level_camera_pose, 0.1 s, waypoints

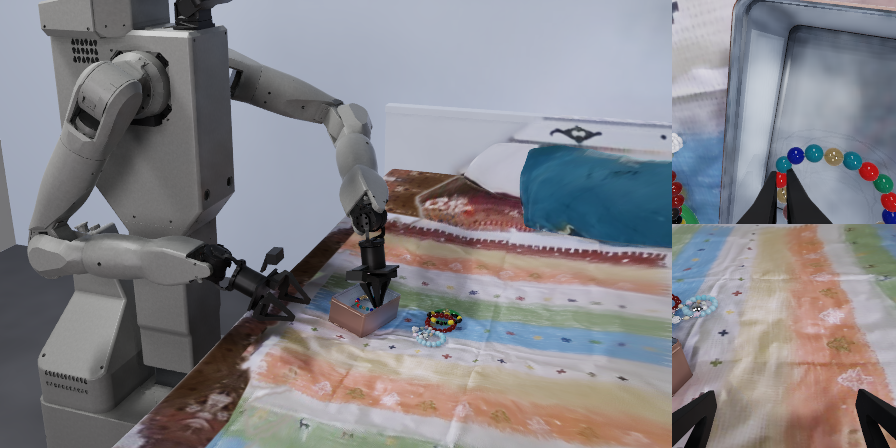R -83 751 1531, 88 36 -30, -33 1 -94, 89. L 100 827 1704, 10 97 -22, -86 19 47, 6. Camera 880, 0 34 94, 100 0 0
R479688633588536470467501406089 L525707676510597478414519547006

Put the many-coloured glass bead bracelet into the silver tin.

L524710676510597478414520547000
